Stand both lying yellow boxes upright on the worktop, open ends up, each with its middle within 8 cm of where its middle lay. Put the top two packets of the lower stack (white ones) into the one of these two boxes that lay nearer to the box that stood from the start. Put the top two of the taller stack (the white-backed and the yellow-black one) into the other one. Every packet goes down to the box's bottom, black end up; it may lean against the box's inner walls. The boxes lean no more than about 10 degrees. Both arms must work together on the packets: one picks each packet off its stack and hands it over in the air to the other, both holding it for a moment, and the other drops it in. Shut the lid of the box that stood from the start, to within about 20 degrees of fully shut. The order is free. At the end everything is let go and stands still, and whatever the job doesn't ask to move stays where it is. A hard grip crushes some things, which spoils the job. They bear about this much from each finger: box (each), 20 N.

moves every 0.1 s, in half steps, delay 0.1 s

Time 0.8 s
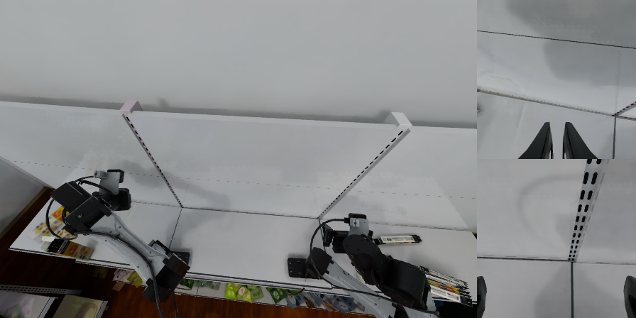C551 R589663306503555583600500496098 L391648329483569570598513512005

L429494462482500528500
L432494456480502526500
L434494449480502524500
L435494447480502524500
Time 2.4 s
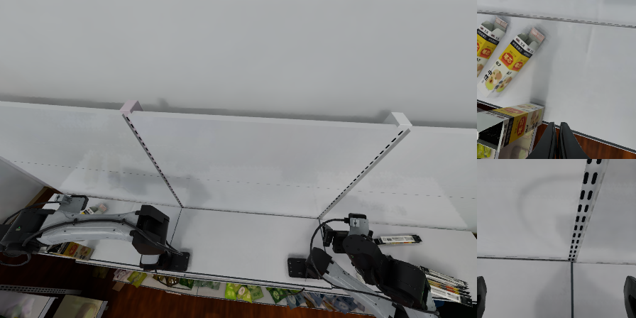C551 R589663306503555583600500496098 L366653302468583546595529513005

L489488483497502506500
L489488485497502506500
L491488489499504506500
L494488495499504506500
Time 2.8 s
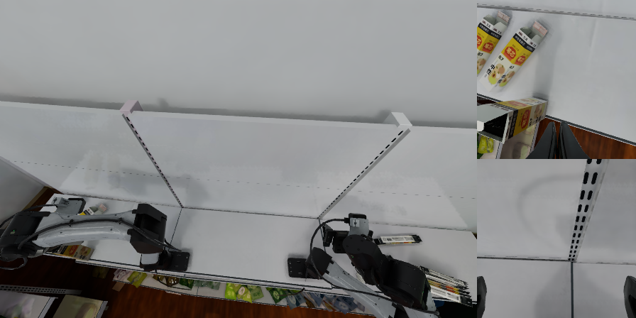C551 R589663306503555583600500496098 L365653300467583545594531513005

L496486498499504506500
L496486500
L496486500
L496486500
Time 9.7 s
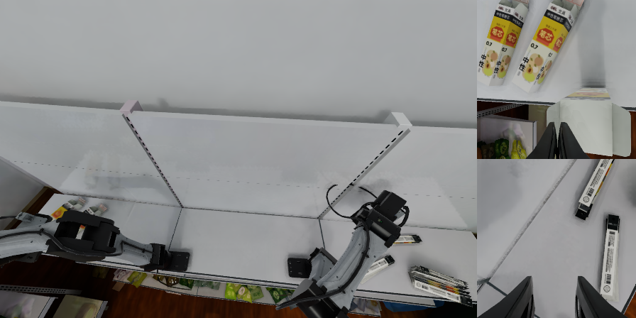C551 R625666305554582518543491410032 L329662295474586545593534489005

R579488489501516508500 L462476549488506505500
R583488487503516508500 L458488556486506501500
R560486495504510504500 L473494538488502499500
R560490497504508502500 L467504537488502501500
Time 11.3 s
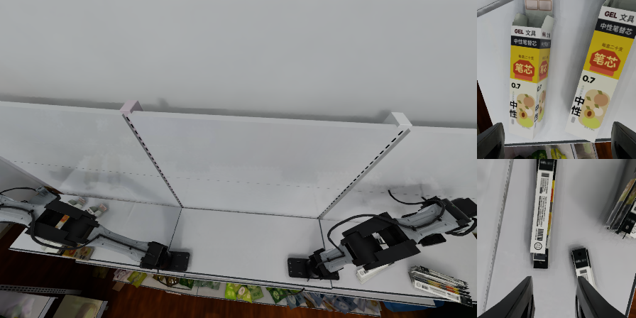C551 R666677301537593501512496401032 L302683320479594528588530464075

R537488507508510495500 L446532521483500511500
R537488507508510495500 L440538523481502514500
R533492505506508496500 L454536522485502511500
R524492504506506496500 L461532517485502509500
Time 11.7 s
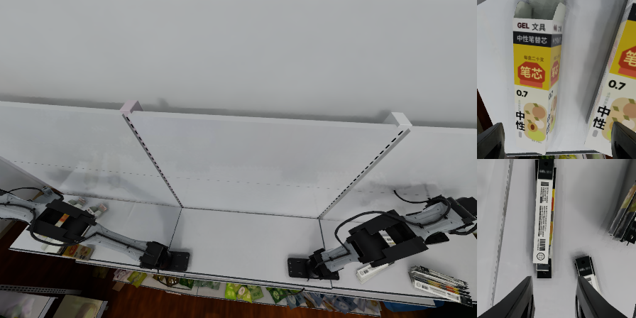C551 R669678302537593501509497400032 L295691323477595522587531461075

R520488502505506494500 L463518515487502511500
R518484502505504494500 L463514515487502513500
R516486503503504494500 L469514515489502511500
R516486503504504496500 L475510514489502509500
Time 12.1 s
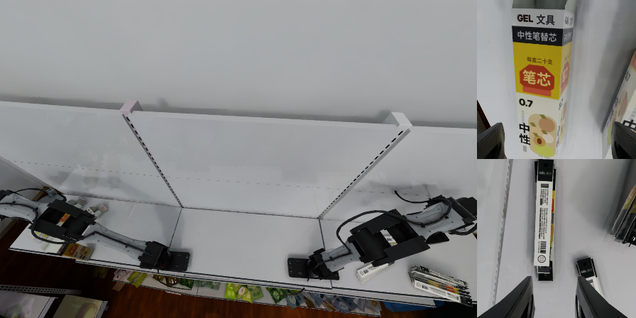C551 R669678302537593501508498400032 L290696324474595519586531459075

R516486503504502496500 L477504514491502509500
R514488503 L479500514491502511500
R506496500 L479498514493502511500
R504498500 L481500514493502509500
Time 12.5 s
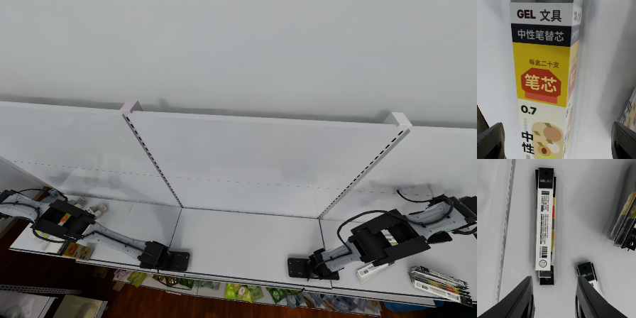C551 R671677302539592501507499400032 L288699325472595517585532458075

L481504514493502507500
L485502513493502507500
L489496511493502507500
L493490511495502506500
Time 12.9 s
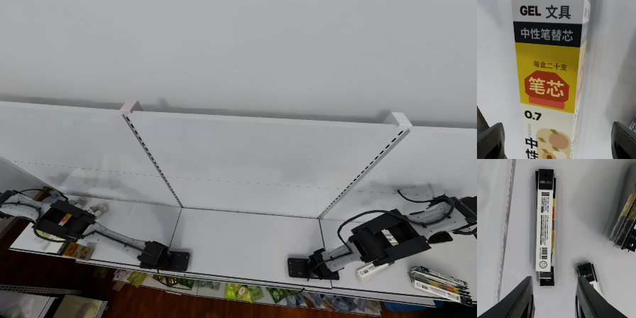C551 R671677302539592502507499400032 L286701325472595516585532458075

L493488511495502506500
L493488511495502506500
L493488511495502506500
L495490508496502504500
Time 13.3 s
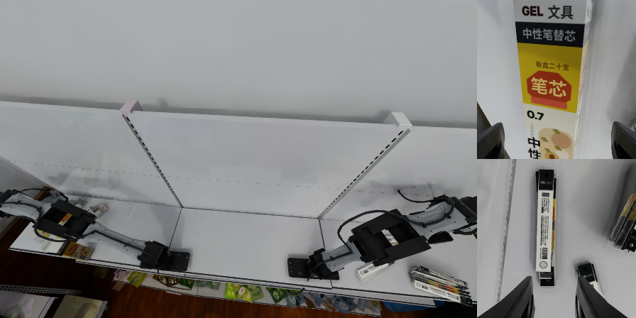C551 R672676302539592502507499400032 L285700327470594515584533456075

L498496504
hold
L502502498
hold
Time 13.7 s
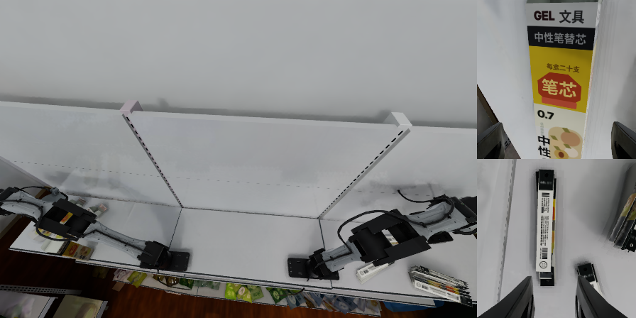C551 R672677302539592502507499400032 L285699327469594514583534456075

hold
hold
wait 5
R510510501 L500504502496498502500
R520518502500502502500 L500508502490496503500
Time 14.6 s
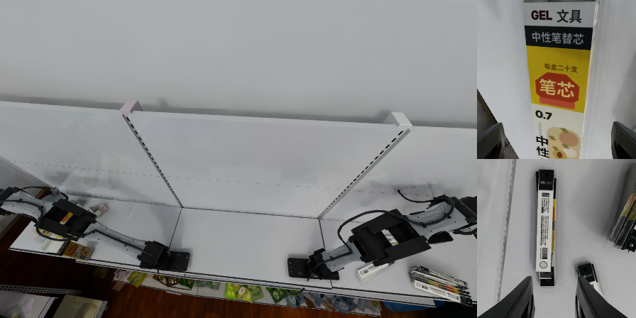C551 R672677302539592502506499400032 L285699327469594513583533456075

R541536505 L500516506482494505500
R553548508500502506500 L501526508476492506500
R547544506500502506500 L502528504478490504500
R547546506501502508500 L500534496482488501494
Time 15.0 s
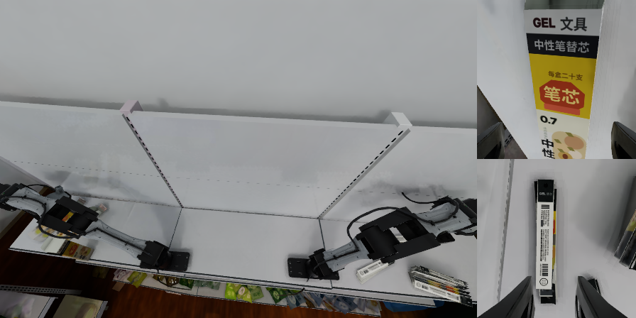C551 R681685303536593501505499400032 L285700330465594504582532452074

R553544508500502506500 L495542488486488501494
R555542507 L495544486488488499500
R553550508500502506500 L497544490492490497500
R557550507501502508500 L496544494494492497500
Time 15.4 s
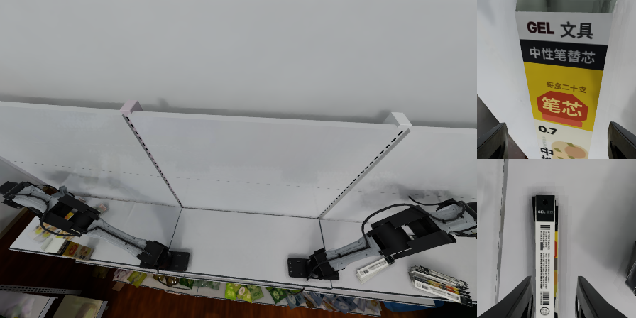C551 R691693305533594500504499400032 L284706329466594498583529453070

R555548507500502506500 L494536497496494498500
R545548506501502508500 L490522499
R537544505501500508500 L488508501
R533536505 L488500501500496504500
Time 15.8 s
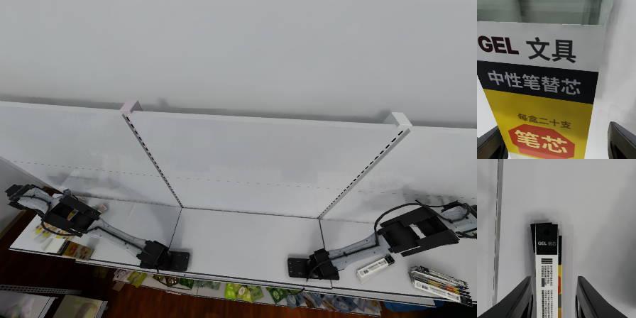C551 R699699306531595500503499400032 L284710328468595497584527453070

R524532504500500506500 L490500501502496504500
R512524503 L492502501
R506522503 L496502498
R502522504 L496502498
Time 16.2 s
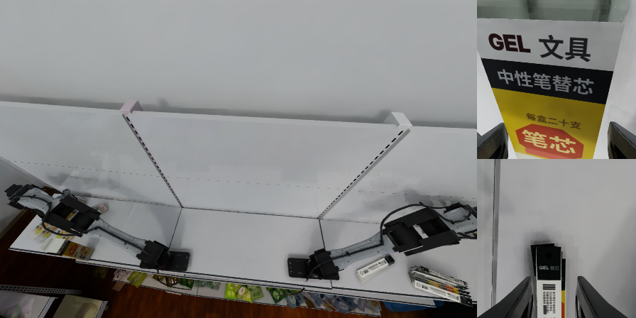C551 R703703306529596501503500400032 L283710328467594497584528453070

R504522504 L496502498
R504524506 L496502498
R506522505 L496502498
R504516504 L500504498
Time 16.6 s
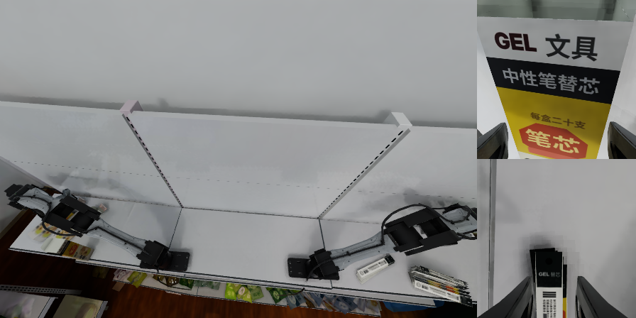C551 R703706307528596500503500400032 L283710329466594497584529454070

R502516506 L500504498
R500516506 L500504498
R499514506 L502504498
R496514504 L502504498
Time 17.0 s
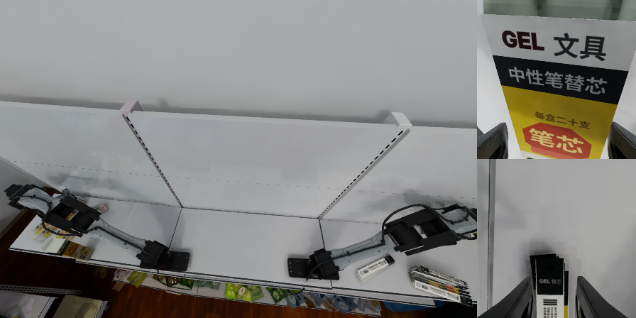C551 R704707307530596501503500400032 L282710329466594497584529455070

R494514504 L502504498
R494514504 L502504498
R494514504 L502504498
R494514504 L502504498
R494512504 L502504498
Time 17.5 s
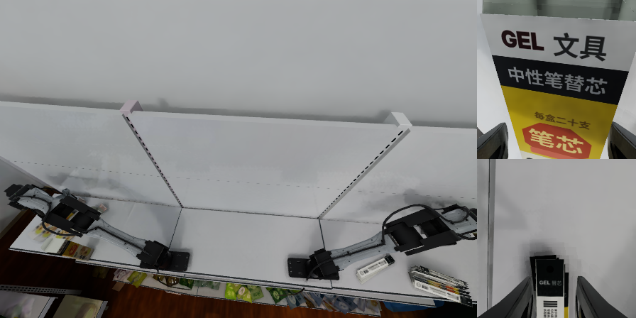C551 R704708307529596501503500400032 L282710329466594497584529455070

R494510502 L502504498
R494508500 L502504498
R494506500 L502504498
R494506500
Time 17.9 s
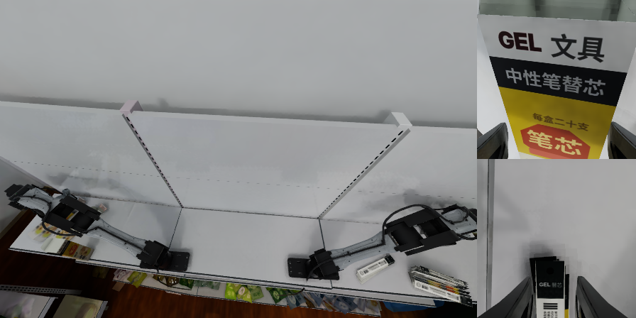C551 R705708307529596501503500400032 L283710329467594497584529454070

R494506499
R494506499
R496504498
hold
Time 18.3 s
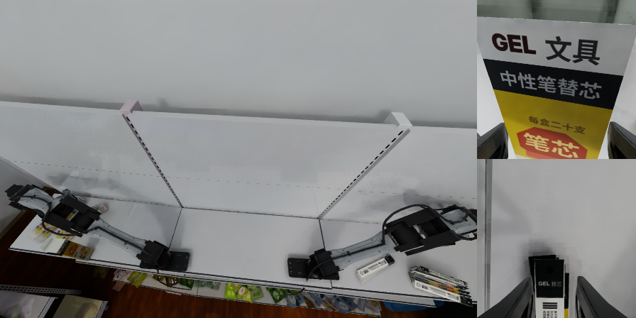C551 R704709307528596500502500400032 L283710329467594497584528454070

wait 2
L500498502500500500495
L500498502500500500495
L498498500500500500494
L498498500500500500494
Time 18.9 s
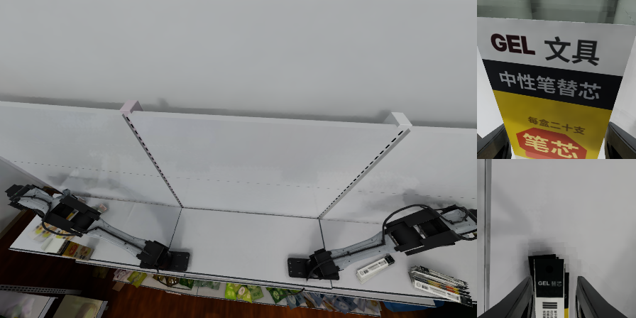C551 R704709307528596500502500400032 L283711329467594497584528454064

L498496500500500502494
L498492500500500502494
L498488500500500502494
L498488500500500502494
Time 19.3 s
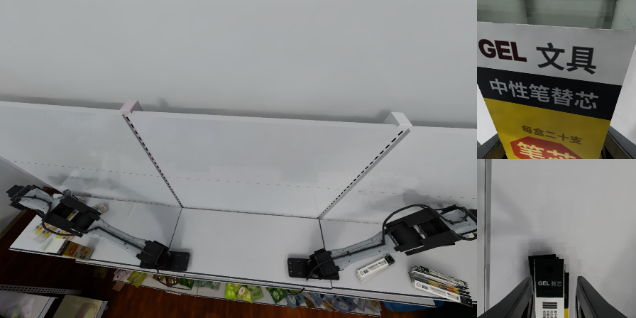C551 R704709307528596500502500400032 L283712328467594497585528454054

L496488500500500502494
L498490500500500502494
L496494502
L498498500
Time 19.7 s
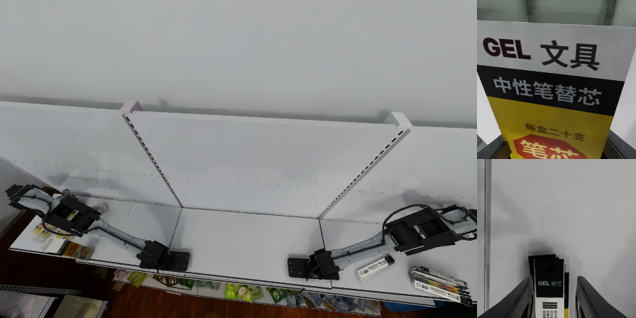C551 R704709307528596500502500400032 L283711328467594497585528454051

hold
L500498500500500500507
hold
hold
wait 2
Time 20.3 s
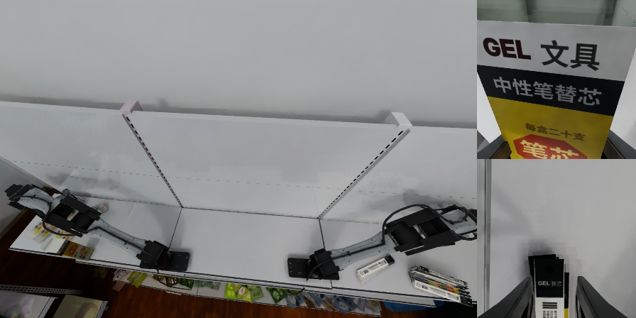C551 R704709307528596500502500400032 L283710328467594497584528454051

hold
R502502502500502502500
R504506504 L500500500
R516510505500502500510 L500498500
R527510508500500496510 L498496500500500502500
R529506510500500496505 L498492502
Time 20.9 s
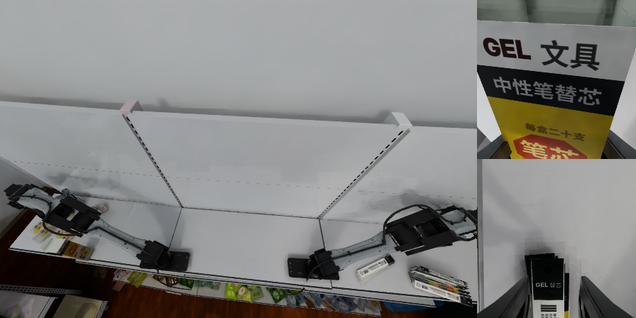C551 R704713307525597500502499400041 L283709328466594497584529454051

R529506508 L498488500500500504500
R523500508 L496472500503500508500
R517498507 L496460500505500510500
R514492505501500494500 L493444493509494511500
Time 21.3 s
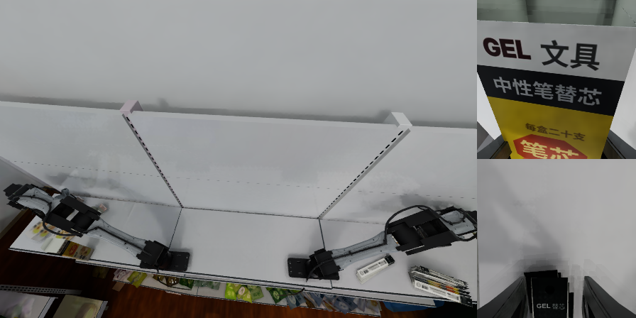C551 R705715307524597499502499400041 L282710329466594497584529455051

R517488507501500494500 L483422489516490519500
R514488505500500494500 L472416482524480524500
R514490505500500494500 L469420470530474524500
R514490505500500494500 L471436468538468519500
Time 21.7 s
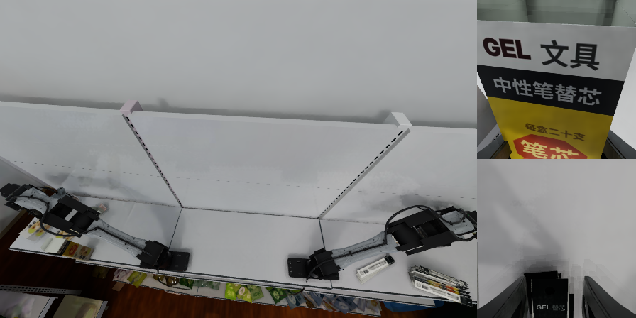C551 R706715307525597500502499400041 L277702326455589501584543465051

R512490505 L474448472542466517500
R510492505 L479454486544466516500
R506496503 L481450494546468518500
L486444501546468518500
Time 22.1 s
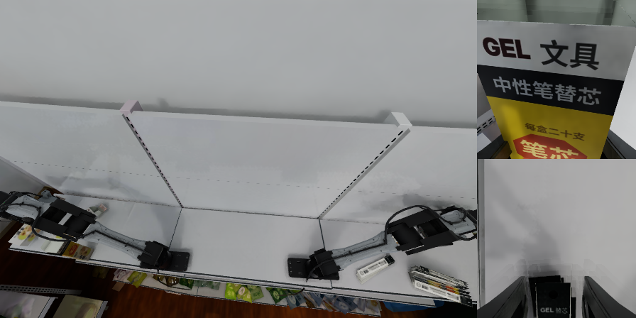C551 R707714308527596500502500400041 L271701322446583508583555488051

L488440503546468518500
L489438507548468518500
L491440507548468518500
L493442509548466518500
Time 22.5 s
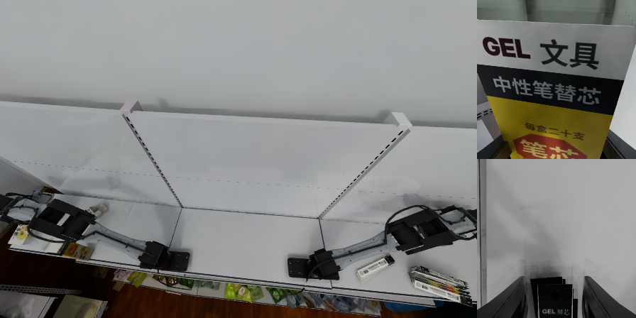C551 R707714308527596500502500400041 L267697323436576514577563510051

L495442508548466518500
L499440508548466518500
L501440512548468518500
L505440512546468518500
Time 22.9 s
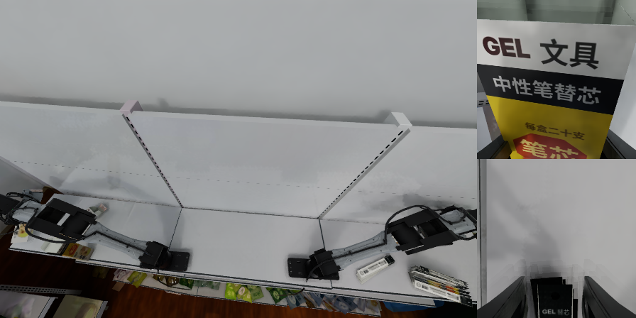C551 R707714308527596500502500400041 L264694324426565517566566536051

L505440512546466518500
L509444513546466518500
L513444517544466520500
L517448515544466518500
